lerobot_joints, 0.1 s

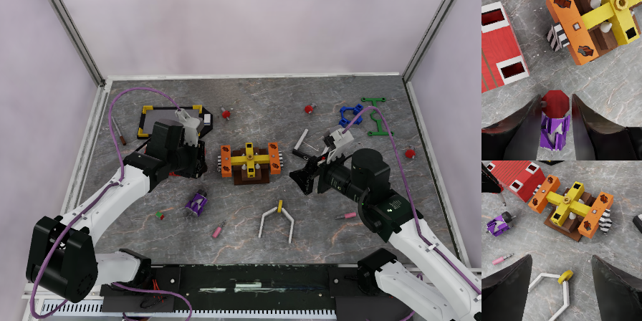R joints 28 44 34 -9 -14 13, 236 -124 213, 70 64 -31, 58 -77 -28, 60. L joints -22 73 48 -22 10 -7, 294 151 129, 56 -41 -72, -40 -90 20, 28. Camera -172 6 956, 50 3 -86, 1 -100 -3
{"right_j1.pos": 28.3, "right_j2.pos": 44.4, "right_j3.pos": 33.8, "right_j4.pos": -9.0, "right_j5.pos": -13.6, "right_j6.pos": 12.5, "right_grip.pos": 71, "left_j1.pos": -22.1, "left_j2.pos": 73.3, "left_j3.pos": 48.3, "left_j4.pos": -21.8, "left_j5.pos": 9.7, "left_j6.pos": -6.5, "left_grip.pos": 33}

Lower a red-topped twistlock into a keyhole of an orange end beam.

{"right_j1.pos": 28.3, "right_j2.pos": 44.4, "right_j3.pos": 33.8, "right_j4.pos": -9.0, "right_j5.pos": -13.6, "right_j6.pos": 12.5, "right_grip.pos": 71, "left_j1.pos": -30.2, "left_j2.pos": 74.8, "left_j3.pos": 46.7, "left_j4.pos": 0.3, "left_j5.pos": 8.2, "left_j6.pos": 3.7, "left_grip.pos": 17}
